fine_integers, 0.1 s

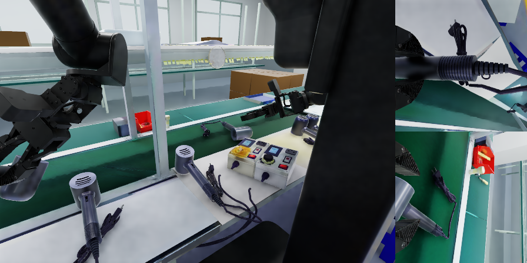R 338 -192 127, 84 31 -45, 33 -94 -4, 66. L 181 695 220, 14 77 -62, 63 42 65, 33. Camera -324 531 459, 77 -50 -40, -55 -84 0
33752,-19244,12689,-24797,-3851,-15121,6639,18062,69539,22008,-9933,-24934,-12683,3313

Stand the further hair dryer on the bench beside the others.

35100,-20018,12396,-25068,-2576,-13320,7088,21006,70015,21896,-10155,-25498,-13548,0
